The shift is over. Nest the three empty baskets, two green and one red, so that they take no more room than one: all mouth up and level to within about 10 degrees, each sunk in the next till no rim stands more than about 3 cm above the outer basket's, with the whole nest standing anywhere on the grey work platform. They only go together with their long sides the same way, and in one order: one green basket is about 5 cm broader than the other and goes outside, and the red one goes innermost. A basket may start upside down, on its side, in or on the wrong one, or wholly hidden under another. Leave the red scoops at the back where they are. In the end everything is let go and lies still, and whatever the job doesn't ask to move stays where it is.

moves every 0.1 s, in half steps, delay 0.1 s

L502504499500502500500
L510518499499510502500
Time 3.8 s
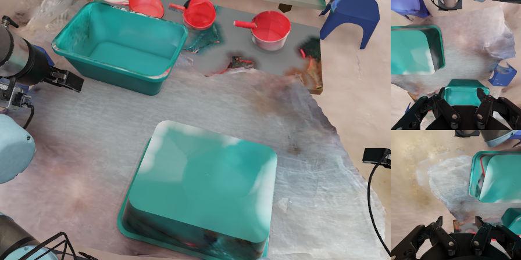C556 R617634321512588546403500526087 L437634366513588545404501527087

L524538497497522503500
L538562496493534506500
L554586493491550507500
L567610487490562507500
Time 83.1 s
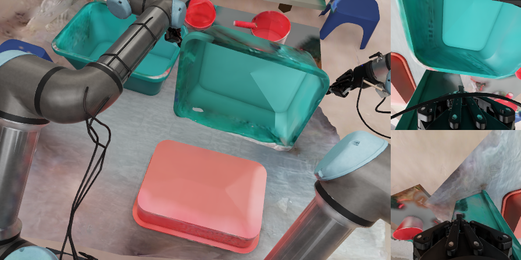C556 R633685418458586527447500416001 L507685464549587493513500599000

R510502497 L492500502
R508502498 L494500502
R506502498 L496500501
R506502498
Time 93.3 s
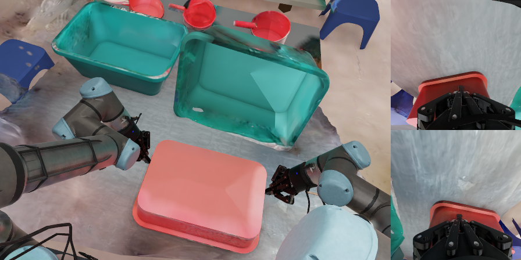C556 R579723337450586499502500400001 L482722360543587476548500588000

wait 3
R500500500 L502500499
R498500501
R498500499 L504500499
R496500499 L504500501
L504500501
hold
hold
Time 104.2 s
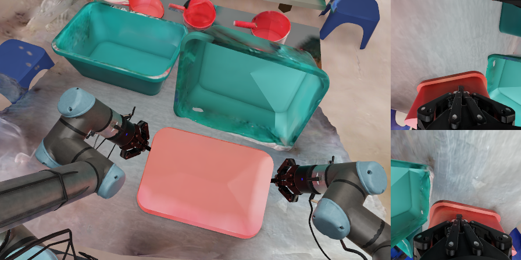C556 R579707340459585533503537407000 L484707364551585510546463581000

R497484505512500499500 L506480500513502496500
R498484507512498499500 L507480502513502494500
R498484507512498499500 L507480502513502494500
R496482507512498499500 L505480503513502494500
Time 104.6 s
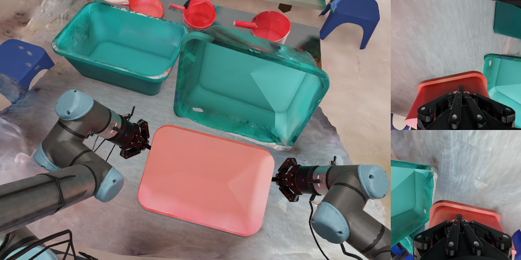C556 R579705341460584537504542409000 L484705365552584514546458579000

R496482507514500498500 L505480503513502494500
R496482507514500498500 L505480503513502496500
R496484507514500498500 L505480503513502496500
R498484507514500498500 L507480502513502496500
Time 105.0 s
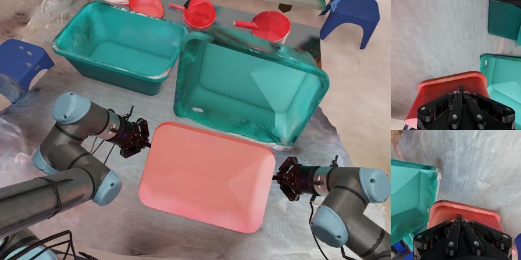C556 R579703342461582541505546412000 L484703366554582519545453576000

R498484507515500500500 L507480502513502494500
R498484507515500500500 L507482502513502494500
R498486507513500501500 L505482503513502494500
R496486507512498499500 L505484503513502496500
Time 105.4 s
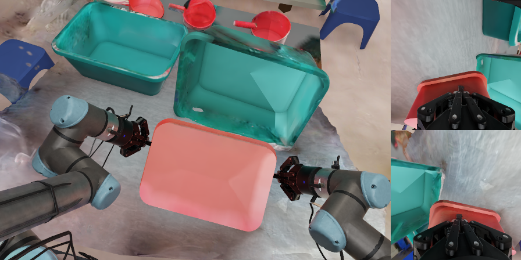C556 R579701343462580546505551414000 L484701366555580523544449573000

R496486507512498499500 L505484503513502496500
R496486509514498498500 L505484503513502496500
R498486509514500498500 L507484504513502496500
R498486509514500498500 L507484504513502494500
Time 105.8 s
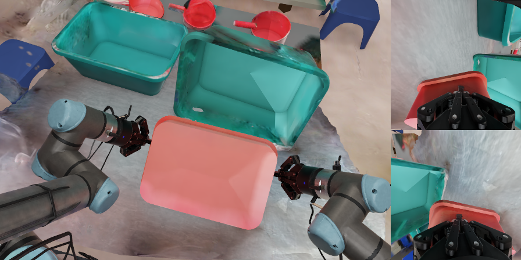C556 R579699343463578550506556417000 L485699367556578527544444570000

R498488509514500498500 L507484504513502494500
R498488507514500498500 L507484502513502494500
R496488507514500498500 L505486503513502496500
R496488507514500498500 L505486503513502496500
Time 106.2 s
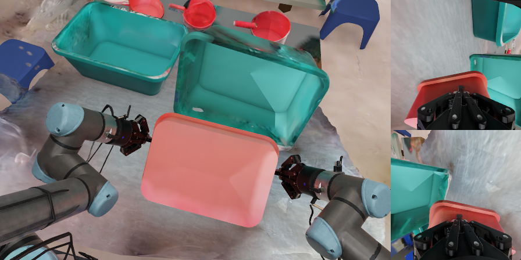C556 R580698344464576554507560420000 L485698368557576532543440567000

R496488509512498499500 L505486503513502496500
R496488509512498499500 L507486502513502496500
R498488509512498499500 L507486504513502496500
R498490509514498498500 L507486504511502495500
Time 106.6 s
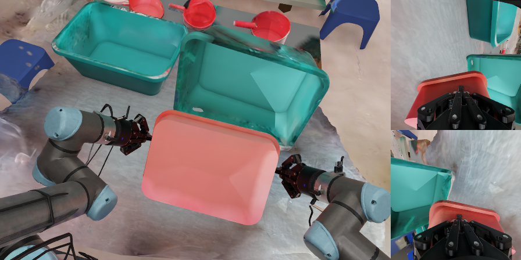C556 R580696345465574558508564424000 L485696369558573536542436564000

R498490509515500500500 L507486504511502495500
R498490509515500500500 L507488502511502495500
R496490509514500498500 L505490503513502496500
R496490509514500498500 L505490503513502496500
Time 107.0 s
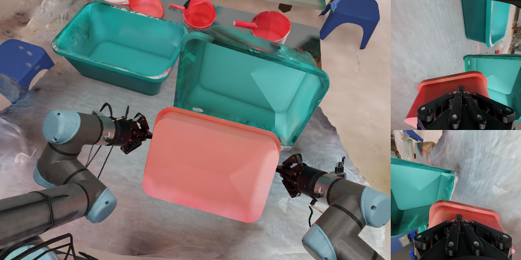C556 R580695346466571562509568427000 L485695370559571539541432560000

R496490509514498498500 L505490503513502496500
R498490509514498498500 L505490505513502496500
R498490509514498498500 L507490504513502496500
R498490509512500499500 L507492504512502497500
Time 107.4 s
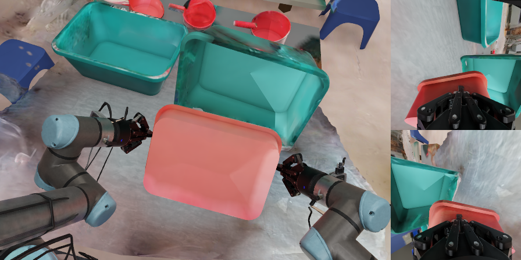C556 R580694347467568566510572431000 L486694371560567543540428556000

R498492509512500499500 L507492504512502497500
R498494507512500499500 L507492502512502497500
R498494507510500499500 L507494502510502497500
R497496505508498500500 L504494501508502498500
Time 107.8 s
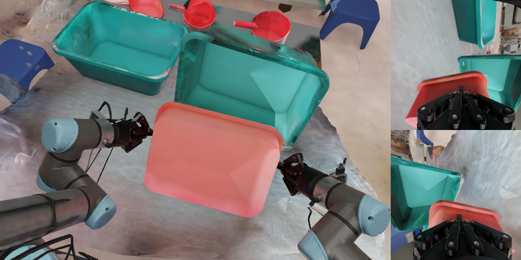C556 R581693348468565569511575435000 L486693372560564547539425553000

R495498504506498500500 L504496499506502498500
R495498504 L503498497
R496500501 L505498496
R496500501 L505500496
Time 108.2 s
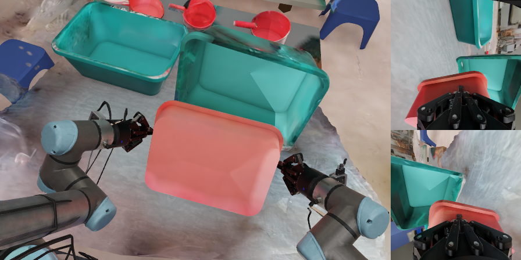C556 R581692349468563571511577437000 L486692373561563549539423551000

R496500501 L505500496
R496500501 L505500495
R496500501 L505500495
R496500501 L505500495
R496500501 L505500495
R496500501 L505498495
R496500501 L505498495
R496500501 L505498495
R496500501 L505498495
R494502500 L505502495
R494504500 L505504495
R493506498 L504506493
R493508498 L504508491
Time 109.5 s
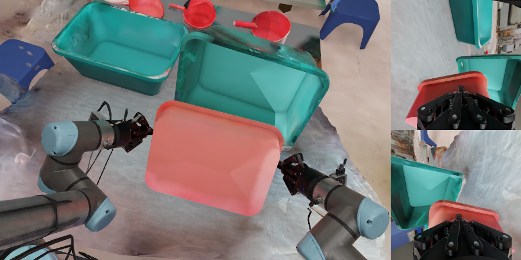C556 R581693349469563571512577437000 L486693372561563549539423550000

R495508495499500502500 L503506489
R494508493 L503506487496502499500
R493506490495500504500 L502504485494502500500
R492504486493500504500 L501504481492502500500
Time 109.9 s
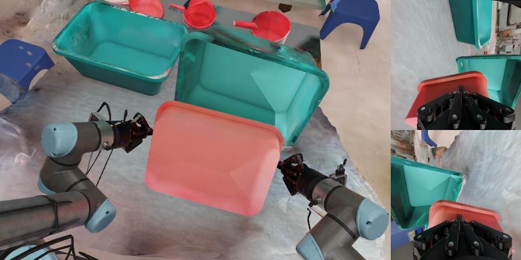C556 R581693349469562572512577438001 L486693372561562549538422550000

R491504482491500505500 L500502477490502501500
R490502480489500505500 L499502475488502503500
R490502478489500505500 L499500473488502503500
R490502478489500505500 L499500473488502503500
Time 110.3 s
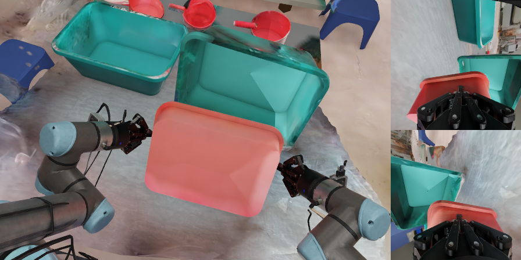C556 R580693347468564570511576435001 L485693371561564547539424552000

R500500500500500500500 L500500500500500500500
R500500500500500500500 L500500500
R504502513 L501500504
R504504522 L501500504
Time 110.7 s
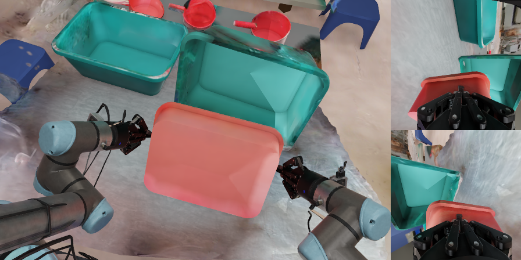C556 R580693345468565568510574434001 L485693370560565547539425553000

R503506520
R502504516
R503504510
R502502506
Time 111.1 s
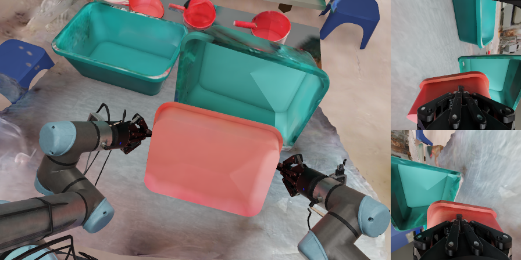C556 R580693348468565569510575434001 L485693371561564547539424553000

hold
hold
hold
hold
hold
R498500501
L501500498
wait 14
R498502501 L503500497
L503502495
R498502499 L503502495
R497502497 L502502493
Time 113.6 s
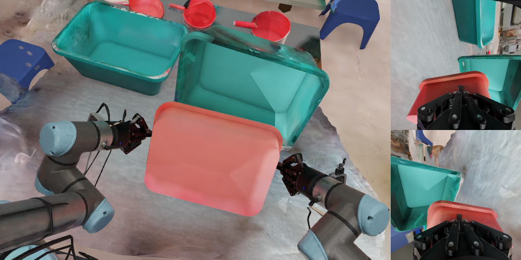C556 R580693348468565569510575434001 L485693371560564548539424553000

R495502495496500501500 L502502491496500501500
R495502491 L501500487
R494500487494500502500 L500498484494502502500
R494500485492500502500 L499496482492502500500
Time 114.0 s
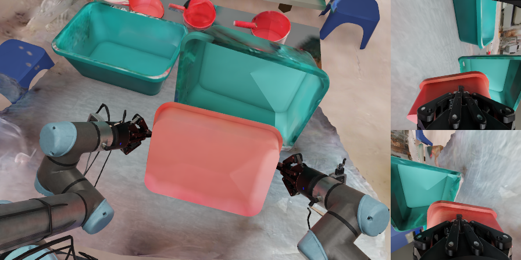C556 R580693348468565569510574434001 L485693370560564547539425553000

R493498481491500505500 L498496480492502500500
R493498481491500505500 L498496478490502501500
R492498479491500505500 L497496476490502501500
R492498479491498505500 L497494476490502503500
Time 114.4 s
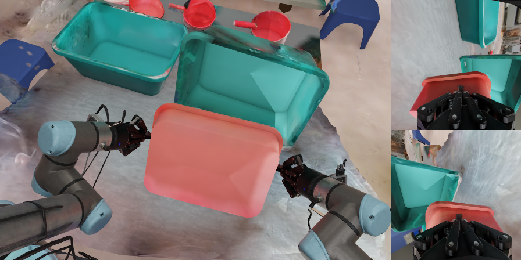C556 R580693346468567566509572431001 L484693368560566545539427556000

R492498479490498503500 L499494475490502503500
R494498479488498503500 L499494475490502503500
R494498479488500503500 L499494475490502501500
R494498477488500503500 L499494475490502501500
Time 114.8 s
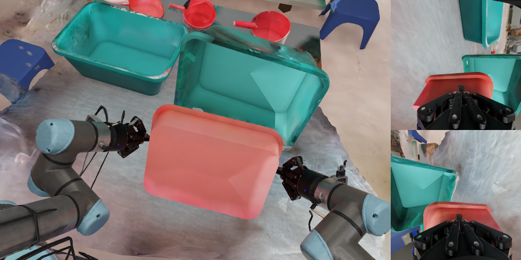C556 R579692343466570563509569428001 L484692366559569542540430559000

R494498477490500503500 L499494473490502501500
R494498477490500503500 L499494473490502501500
R494498479490500503500 L499494473490502501500
R494498479490500503500 L499494475490502501500
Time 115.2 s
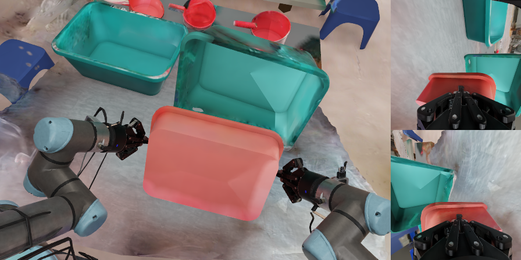C556 R578692341466572561508567426001 L483692363558571540541432561000

R494498479490500503500 L499494475490502501500
R494498479491500505500 L499494475490500501500
R495498483493500504500 L501496481492500500500
R496498485493500504500 L501496481494500500500
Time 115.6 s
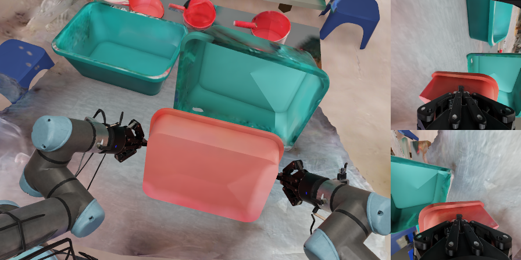C556 R578692338465574558507564423001 L483692361558573537541435564000

R496498487492500502500 L501496481494502502500
R497498488494500502500 L501496483494502502500
R496498487494500502500 L501496483494502502500
R494498487 L500496484494502500500
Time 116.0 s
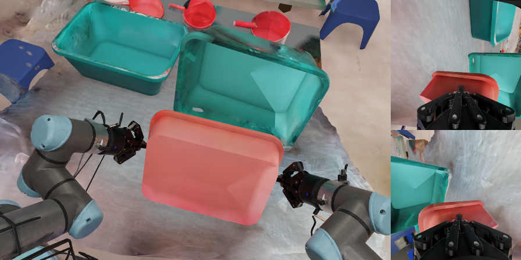C556 R577692336465575556507562421000 L482692359557574535542437566000

R495498489494498502500 L500496485494502500500
R495498491 L500496485
R495498491 L501496487
R495500491497500503500 L501496487496502499500
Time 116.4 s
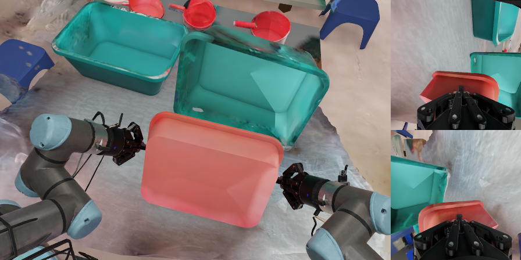C556 R577692335464576554507560420000 L482692357556576533542439567000

R495500491497500503500 L501496489
R498500492 L503496489496500499500
R498498492496500501500 L503496489
R498498494 L504496491
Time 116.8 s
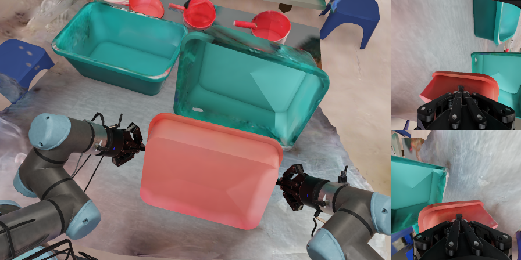C556 R577692334464577553506559419000 L482692356556576532542440568000

R498498494496500501500 L504496491496502501500
R496500495 L501498489
R496500493497500503500 L501498489
R496500493 L501496489496502499500
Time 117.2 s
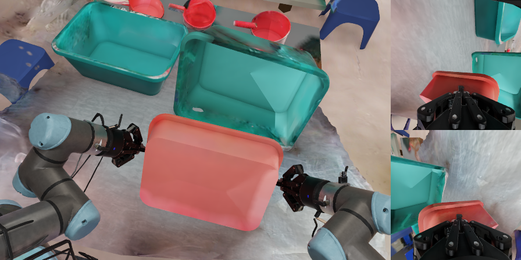C556 R577692333464577552506558419000 L481692356556577531542441569000

R496498493497500503500 L501496489
R496498493 L501496489
R496498495496500501500 L501496489
R496500495 L502496491
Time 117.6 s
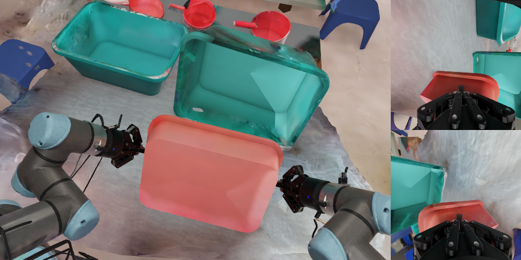C556 R576692332463578551506557418000 L481692355556577530543442569000

L502496493
L503498495
L503500495
L503500495
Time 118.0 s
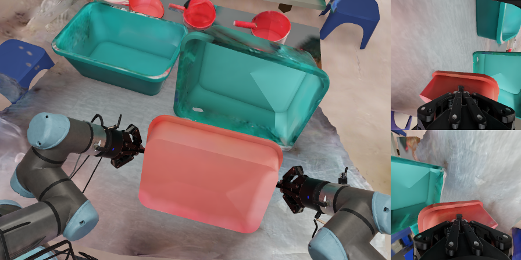C556 R576692332464578550506556417000 L481691354556577530543442570000

L503500495
L503500495
L503500495
L503498495
L503498495
L503498497
L503498497
L503500497
L503500497
R498500501 L503502495
R498502501 L503502495
L503504495
R498504499 L502504493
R497504497 L502502493498502501500
R496504495 L500502492
R495502491 L501500487
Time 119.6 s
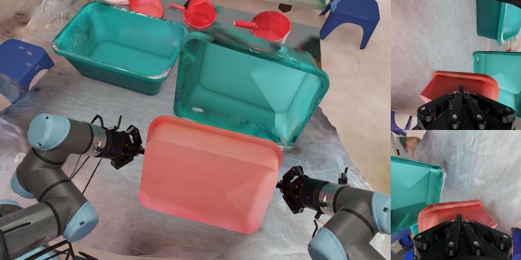C556 R576692331464578550506556417000 L481692354556577530543443570000

R494500487 L500498485
R494500485499500502500 L499498482498500499500
R493500481497498503500 L498498478496500499500
R493500481 L497498476
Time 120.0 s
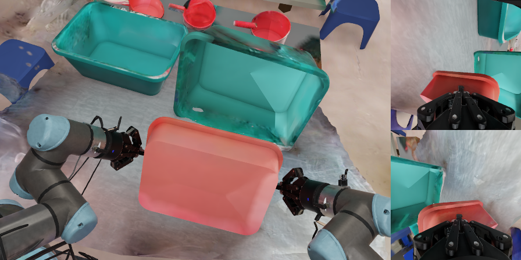C556 R576692330464578550506556417000 L481692353556578529543443570000

R492500479495498504500 L497498476494502502500
R492500479495500504500 L497498476
R492498479495500504500 L497498474494502502500
R492500479492500502500 L497498474494502500500
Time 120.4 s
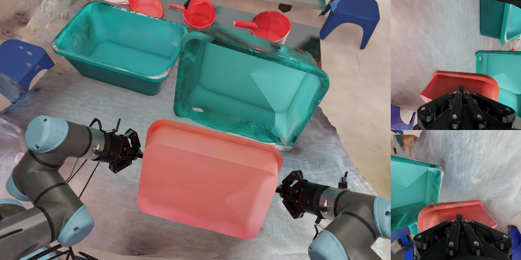C556 R575692328463579549506554416000 L480692350555579528543445571000

R494500477492500502500 L497498474494500500500
R494500477492500502500 L497500474492500500500
R494500477492500502500 L499500473492502500500
R494500479493500504500 L499500473492502500500
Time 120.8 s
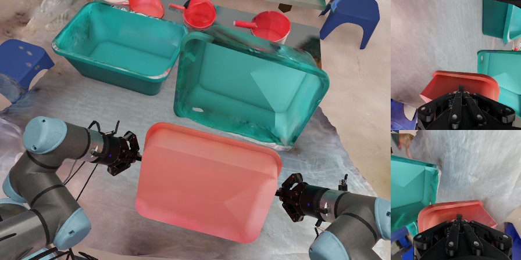C556 R575692325462580546505552415000 L480692348555580526543447573000

R494500479493500504500 L497500474492502500500
R494500479493500504500 L497500474492502500500
R494500479492500502500 L497500474492502500500
R494500479492500502500 L497500476492502500500
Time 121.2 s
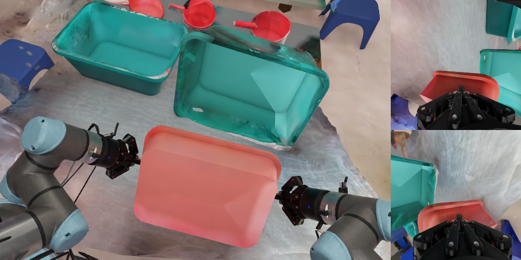C556 R574693322462581544505549413000 L479692345554581523544449574000

R495500483 L498500480494500502500
R496500485 L499498482494500502500
R496500485494500502500 L499498482
R494500487 L500498485496500499500
